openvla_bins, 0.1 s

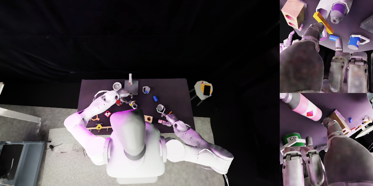R 217 254 1191, -46 31 83, -8 92 -38, 48, tips -46 -69 196, -43 -131 201, -24 -81 96, -2 -80 90, 17 -88 80. L -96 67 1199, 37 52 77, 48 -82 32, 40, tips -45 72 188, -44 127 194, -24 86 93, -4 87 86, 15 92 76. Camera 1267, 2 -36 -93

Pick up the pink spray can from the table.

129 131 130 129 136 123 137 128 128 128 128 128 128 128 128 128 128 128 128 128 128 128 128 128 128 128 128 128 116 128 128 128 128 128 128 128 128 128 128 128 128 128 128 128
